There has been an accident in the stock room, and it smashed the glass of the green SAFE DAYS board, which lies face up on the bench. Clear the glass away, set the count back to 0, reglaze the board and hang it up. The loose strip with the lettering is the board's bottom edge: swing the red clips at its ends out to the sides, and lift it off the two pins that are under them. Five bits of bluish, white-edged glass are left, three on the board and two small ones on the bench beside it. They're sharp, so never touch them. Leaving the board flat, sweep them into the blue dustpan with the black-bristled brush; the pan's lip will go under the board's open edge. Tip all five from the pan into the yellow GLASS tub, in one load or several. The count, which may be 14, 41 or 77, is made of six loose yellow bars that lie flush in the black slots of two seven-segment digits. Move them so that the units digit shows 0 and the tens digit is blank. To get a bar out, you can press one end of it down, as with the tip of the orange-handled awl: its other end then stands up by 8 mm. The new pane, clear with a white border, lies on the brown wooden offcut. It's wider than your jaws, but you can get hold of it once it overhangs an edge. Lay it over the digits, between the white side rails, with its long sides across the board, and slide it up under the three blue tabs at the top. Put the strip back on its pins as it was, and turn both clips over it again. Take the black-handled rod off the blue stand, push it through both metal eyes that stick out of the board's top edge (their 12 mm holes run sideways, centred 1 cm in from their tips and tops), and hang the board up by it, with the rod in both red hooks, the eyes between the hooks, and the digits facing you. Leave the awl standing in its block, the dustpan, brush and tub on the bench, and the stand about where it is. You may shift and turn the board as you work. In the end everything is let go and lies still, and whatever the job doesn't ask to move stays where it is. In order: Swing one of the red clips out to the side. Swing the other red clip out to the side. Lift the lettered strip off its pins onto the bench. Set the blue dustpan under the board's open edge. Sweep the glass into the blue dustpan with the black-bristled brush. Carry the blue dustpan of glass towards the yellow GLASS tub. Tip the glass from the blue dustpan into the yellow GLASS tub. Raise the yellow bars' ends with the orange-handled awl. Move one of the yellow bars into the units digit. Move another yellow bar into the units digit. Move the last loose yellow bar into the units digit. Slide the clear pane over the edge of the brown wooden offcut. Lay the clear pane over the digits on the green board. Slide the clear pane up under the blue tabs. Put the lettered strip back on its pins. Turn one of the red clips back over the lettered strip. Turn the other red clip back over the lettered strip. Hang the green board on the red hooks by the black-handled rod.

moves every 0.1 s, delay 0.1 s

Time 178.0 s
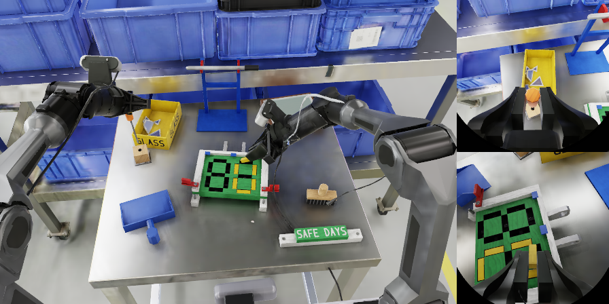C549 R511673396430571506473481406009 L441639408507567574400500510016

R501515500 L502520503496500501490
R501508503 L503516502
R501505506501500499492 L503512500
R502505506 L503510499
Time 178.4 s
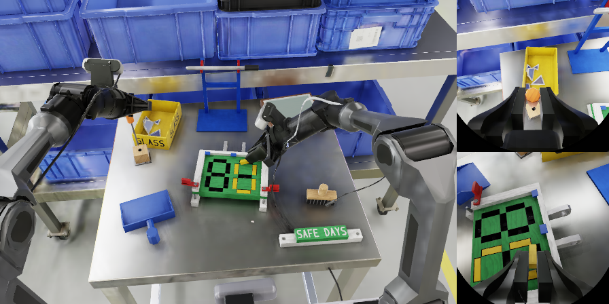C549 R510674396429570506474482405009 L441642409506568573400500509016

R502504506499500499492 L503510499
R500504500504495498492 L503510499
R498503496508491498492 L503510498
R499504498514488497492 L503511499
